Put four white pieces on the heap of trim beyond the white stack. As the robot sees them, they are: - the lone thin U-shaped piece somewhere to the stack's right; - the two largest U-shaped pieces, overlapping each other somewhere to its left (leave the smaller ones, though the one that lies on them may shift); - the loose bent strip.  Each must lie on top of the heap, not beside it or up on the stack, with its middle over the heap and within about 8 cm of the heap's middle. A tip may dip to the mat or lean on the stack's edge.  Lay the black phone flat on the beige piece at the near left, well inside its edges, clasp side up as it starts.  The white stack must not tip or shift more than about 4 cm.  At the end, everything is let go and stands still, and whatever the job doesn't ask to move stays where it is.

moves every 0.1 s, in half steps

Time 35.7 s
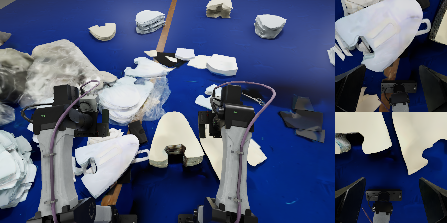C551 R544643331500589545600500499087 L428640333501587550600499499087

L508512505498502500460
L517524510496504498460
L536552519490506497460
L552572529488508497460
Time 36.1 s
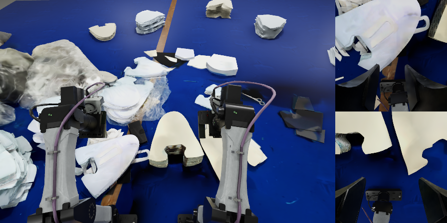C551 R544643331500589545600500499087 L432646334505589545600497496032

L569598539486508495460
L576616547486506495477
L582628552488504495500
L585634556492502497500
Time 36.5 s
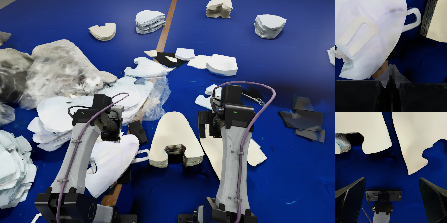C551 R544643331500589545600500499087 L445666337511594533599493488000

L587634556496498498500
L587632556498496496500
L580622552500494496500
L570614547502492496500
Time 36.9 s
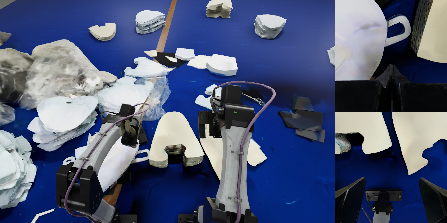C551 R544643331500589545600500499087 L459688342513596525598490486000

L555596537506492497500
L543584532506492499500
L524568524508492499500
L512560521506492501500
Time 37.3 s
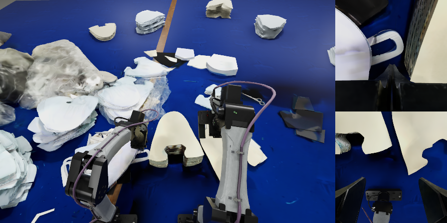C551 R544643331500589545600500499087 L465702345514596526599489487000

L505548514506494501500
L503540512504496500500
L501526508
L501516506
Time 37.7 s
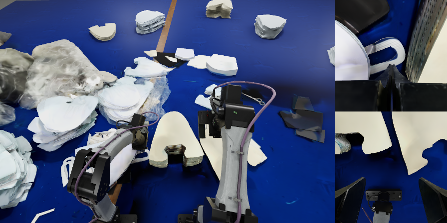C551 R544643331500589545600500499087 L466707346514595528599489488000

L500510502
L500510500
L498510496
L498510496
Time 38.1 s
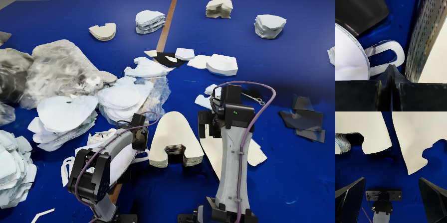C551 R544643331500589545600500499087 L466707347515595529599488488000

L498510496
L498508496
L500504496
hold
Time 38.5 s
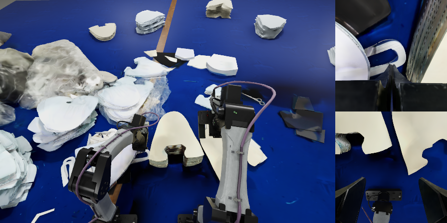C551 R544643331500589545600500499087 L466708346514595528599489489000

hold
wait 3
L498506500
L498514498500500502500
L498522498
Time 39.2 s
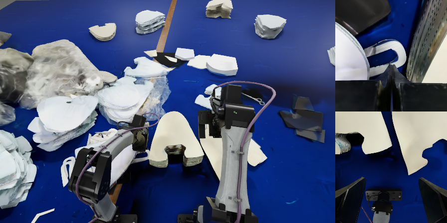C551 R544643331500589545600500499087 L466709346513595528599490489000

L498526498502500504500
L500528500
L500526502
L501522506
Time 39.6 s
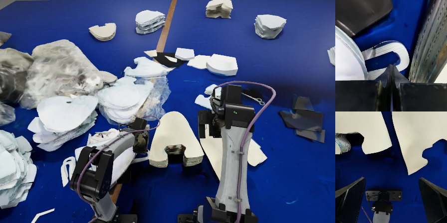C551 R544643331500589545600500499087 L465714345511595527599491489000

L499518506
L501514506
L500512504
L500512504
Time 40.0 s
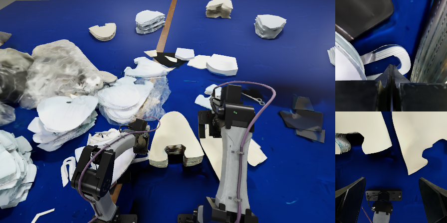C551 R544643331500589545600500499087 L465716345511595528599491489000

L500512502
L500512502
L500512502
L500510502
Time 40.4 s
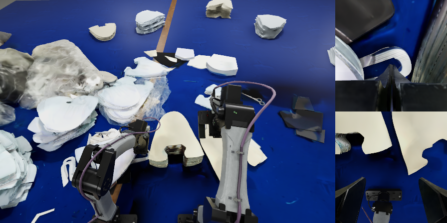C551 R544643331500589545600500499087 L465717345512595528599491489000

L500510502
L500510500
L500510500
L500510502
L500510500
L500510500
L500510500
L500508502
L500510500
L501508492502502500500
L501506484506506499500
L500506476508510499500
L501504468508514499500
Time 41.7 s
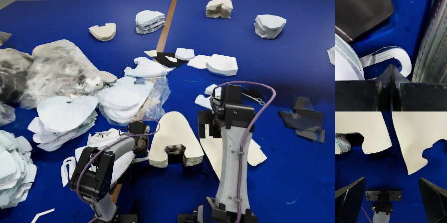C551 R544643331500589545600500499087 L465717345513593534599491488000

L498504458506520501500
L497504449506526503500
L487504441508530505500
L482504436510534505500
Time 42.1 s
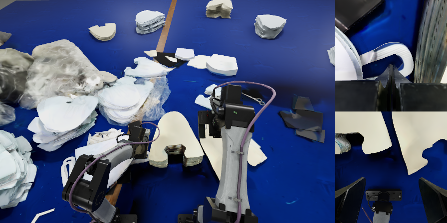C551 R544643331500589545600500499087 L465717341515590541597493479000

L478504434508534505500
L478504436506534503500
L484504436504532500500
L490504435502530498500
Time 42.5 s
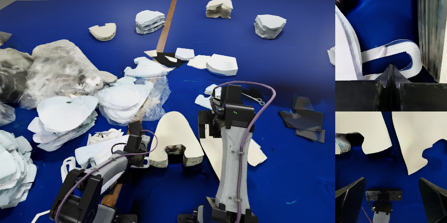C551 R544643331500589545600500499087 L462717333518588544594498465000

L502504436502528498500
L512504437500524498500
L526504440498520500500
L536504441496518500500
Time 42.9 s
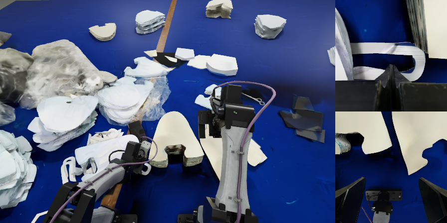C551 R544643331500589545600500499087 L462717327521586546591500458000

L541504444494512501500
L541506444492506503500
L540506439492502503500
L536506437490498503500
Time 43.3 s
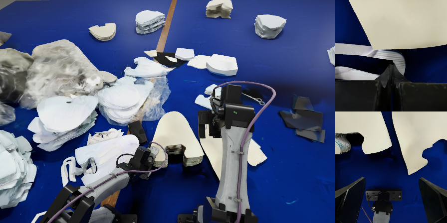C551 R544643331500589545600500499087 L471717321524586545587501450000

L527506430490500503500
L519506425488500503500
L509504425489502505500
L503504426489504505500
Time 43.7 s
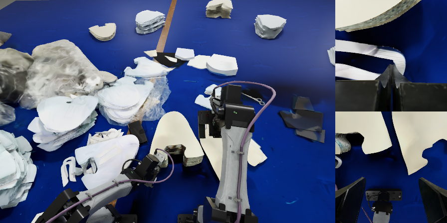C551 R544643331500589545600500499087 L478717310527587541584500446000

L499486446494506501500
L499466464500510500500
L512452483507518493500
L529444493513526487500
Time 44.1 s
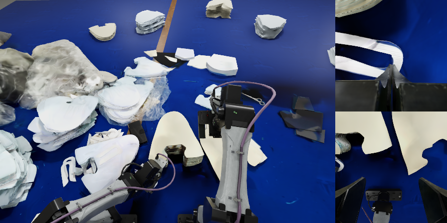C551 R544643331500589545600500499087 L479714305529587540582499442000

L534454499515528487500
L536462499513530487500
L530472501509522489500
L526474504507516489500
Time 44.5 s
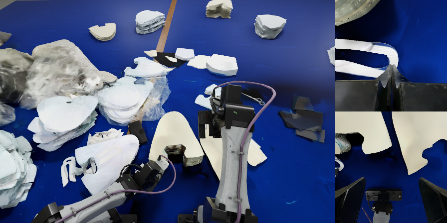C551 R544643331500589545600500499087 L481711304534585541576501435000

L524474504507512489500
L524474504507512487500
L524474504507510487500
L524476506505510486500
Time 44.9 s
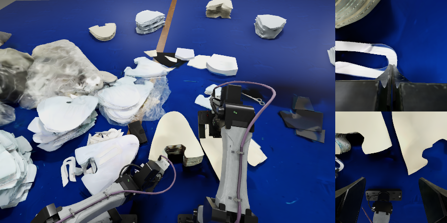C551 R544643331500589545600500499087 L482710304536583541574501433000

L520482504505508490500
L514488503503506494500
L508490503
L506492505
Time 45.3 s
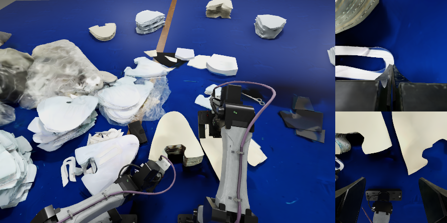C551 R544643331500589545600500499087 L484709304540582541572499431000

L504494504
L504494504
L502496504
L502496504
L500498502
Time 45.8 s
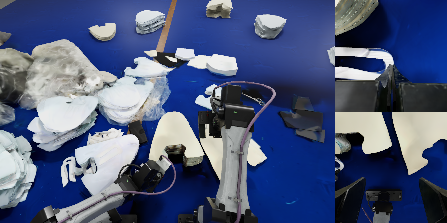C551 R544643331500589545600500499087 L484709305541582541572499430000

L500498502
hold
hold
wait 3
L498502500500498500540
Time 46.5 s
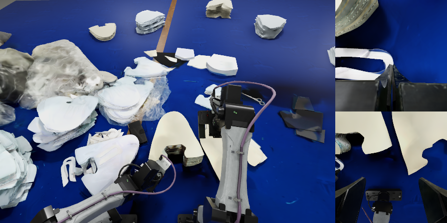C551 R544643331500589545600500499087 L484708305541581541572499430005

L498502500500498500540
L498504500500498500531
L498504500
L496508502498502504500
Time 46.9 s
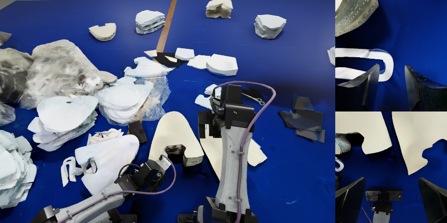C551 R544643331500589545600500499087 L484708305541581541572499430041

L492512503497506506500
L490520501495508508500
L490526499493508509500
L493532493489508511500
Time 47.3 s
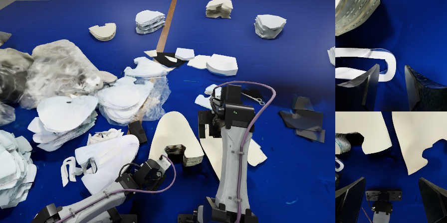C551 R544643331500589545600500499087 L483710305539583540571501429041

L491534491487506511500
L493530489489506509500
L495524491491504507500
L495522491491504507500
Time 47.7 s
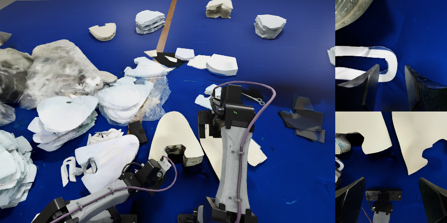C551 R544643331500589545600500499087 L482714304535587536570501429041

L495522489491504507500
L495520489491504507500
L495518491491504505500
L495516491491504505500
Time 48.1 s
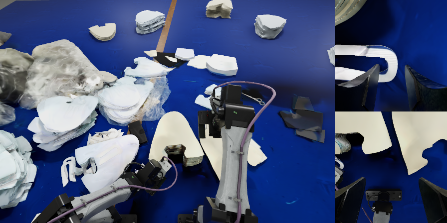C551 R544643331500589545600500499087 L481716304533588533570501429041

L497516492493504505500
L497512492494504503500
L499510494494504503500
L499508494496504502500
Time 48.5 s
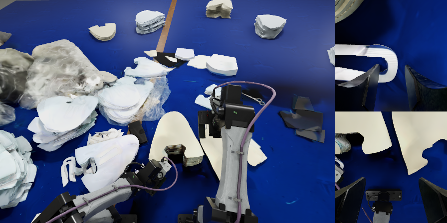C551 R544643331500589545600500499087 L481717303532589532570501429041

L499508494496504502500
L499508494496504502500
L499508494496504502500
L499508494
L497506494
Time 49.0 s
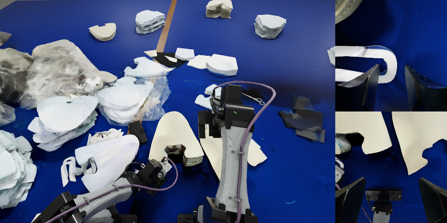C551 R544643331500589545600500499087 L481717303533589532569501428041

L497506494
L494506495
L494506495
L494506495
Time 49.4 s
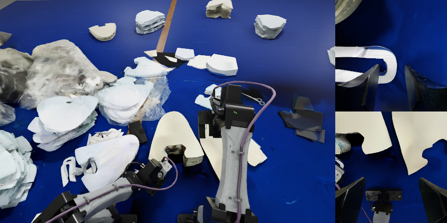C551 R544643331500589545600500499087 L482717303533589531569500427041

L494506495
L494506495
L494506495498500504460
L494506495498500504460
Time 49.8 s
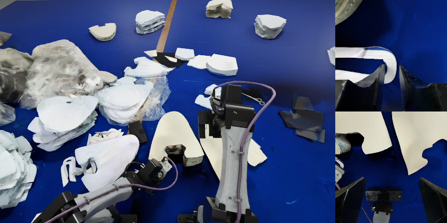C551 R544643331500589545600500499087 L482717303534589531568500427020

L493506493498498504476
L490506495498498504484
L492506495498498504484
L492506495498498504484
L492506495
L492506495
L492506495
L492506495
L492506495
L492506495
L492506495
L492506495
L492486495
L492466495
L494432495499496506490
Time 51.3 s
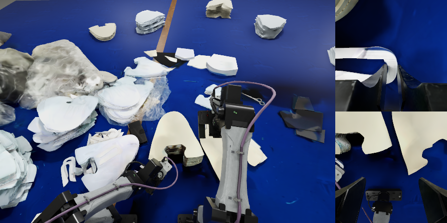C551 R544643331500589545600500499087 L481716303532590529568499427016

L500398500504492504490
L499376510507484507490
L489376511507474511490
L459402526504466518490
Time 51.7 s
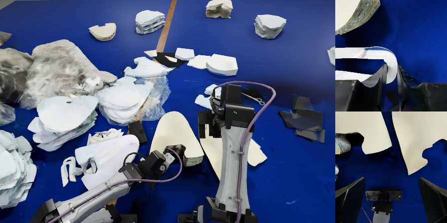C551 R544643331500589545600500499087 L485698306531589533572501430016

L436426540502460520490
L407452572500450520490
L388470598498440520490
L381480617499436516490
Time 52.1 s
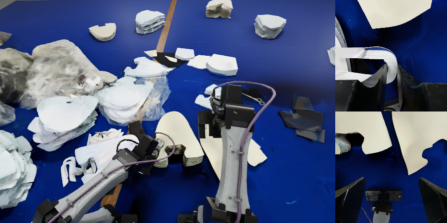C551 R544643331500589545600500499087 L475691316518591538585505448016

L382482624501436510490
L385482630503440506490
L387482632506442505490
L391484636510450503490
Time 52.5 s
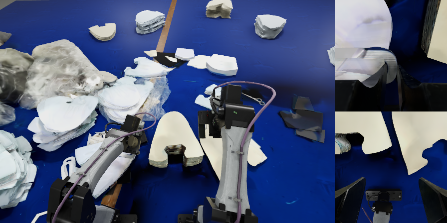C551 R544643331500589545600500499087 L454691339500593537599506485016

L393488639512454501490
L392486643516462501490
L394486647518466500490
L392490645520468500490
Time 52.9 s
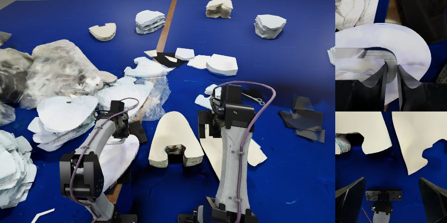C551 R544643331500589545600500499087 L436692361492592539600506508016

L391496640520470498490
L397518617516466498490
L404536600513460495490
L431552568509462493490
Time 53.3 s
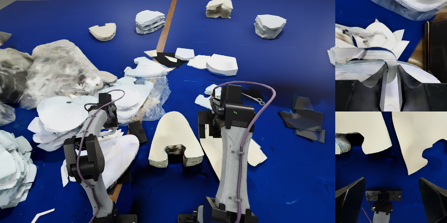C551 R544643331500589545600500499087 L419698378485590540597504526016

L451560552509466493490
L471552533510476497490
L483542529512482499490
L490534521510488501490
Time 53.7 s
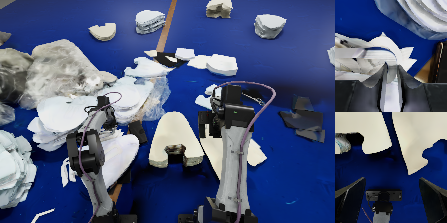C551 R544643331500589545600500499087 L415707382484590540594501535016

L493536515508490501490
L493534511504492500490
L493530507504494500490
L491518507504494500490
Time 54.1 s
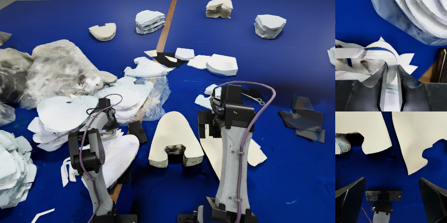C551 R544643331500589545600500499087 L415711382484590541593500536016

L491512505504494502490
L491508505504494502490
L494508503502494502490
L494508501
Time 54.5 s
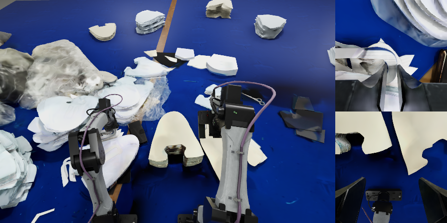C551 R544643331500589545600500499087 L415711383484590541593500536016

L494508501
L494508501
L494506499
L494504497
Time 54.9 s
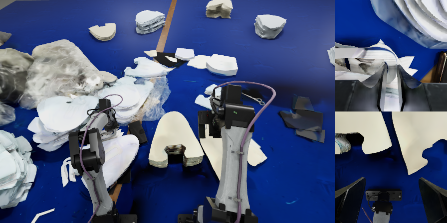C551 R544643331500589545600500499087 L415712383484589542593499538016

L494502499
L496500500
hold
hold
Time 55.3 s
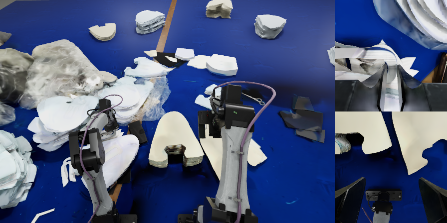C551 R544643331500589545600500499087 L414712383482589541592500539016

hold
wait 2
L500498500500500500519
L500498500500500500519
L500498500500500500516
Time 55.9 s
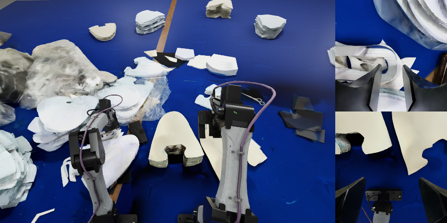C551 R544643331500589545600500499087 L414712383482589541592501539034

hold
L500482500
L500468500
L494448495
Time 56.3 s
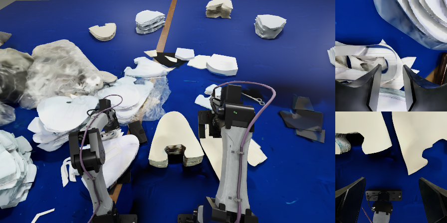C551 R544643331500589545600500499087 L414712383482590541592501539034

L489430493
L464412475502502500500
L444398455502504500500
L417386426502506500500
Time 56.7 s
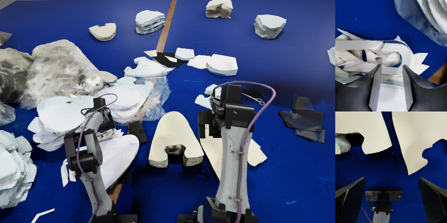C551 R544643331500589545600500499087 L407707379480590538591502542034

L400376410502508498500
L397396394500508498500
L405426381496508496500
L414454371493508493500
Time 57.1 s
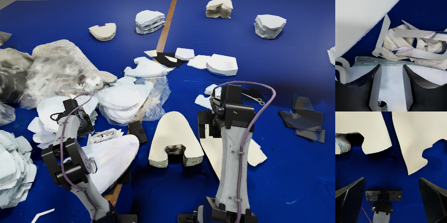C551 R544643331500589545600500499087 L384695363476590536588504547034

L420470370493508491500
L420478372497506492500
L421482376501506494500
L428496387504506496500
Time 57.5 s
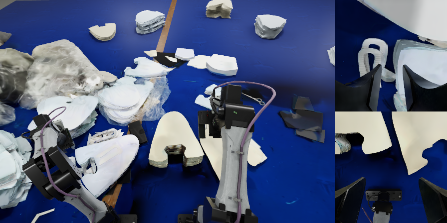C551 R544643331500589545600500499087 L366697340477593529584504554034

L433510399506508499500
L445520425508510501500
L449522449512512503500
L466524481514516505500
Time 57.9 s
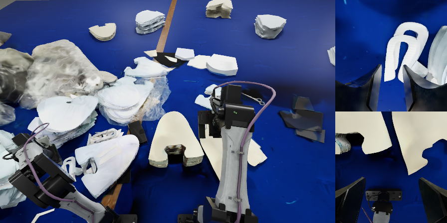C551 R544643331500589545600500499087 L355703324477594526582505557034

L480534498514516505500
L495534514512516501500
L502530520510514499500
L502516522510512499500
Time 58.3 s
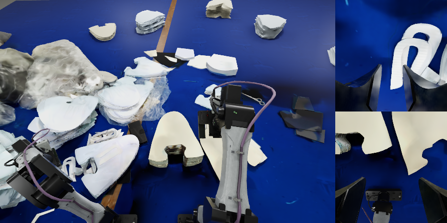C551 R544643331500589545600500499087 L353709322476593528584505555034

L504504518510510499500
L506498519508510499500
L506498517508510499500
L509498515508508497500
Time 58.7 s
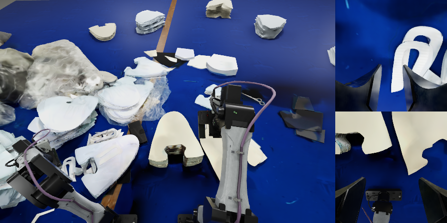C551 R544643331500589545600500499087 L353709323475592529584506554034

L511498515508508497500
L509498513506508497500
L507496509504506498500
L503496506
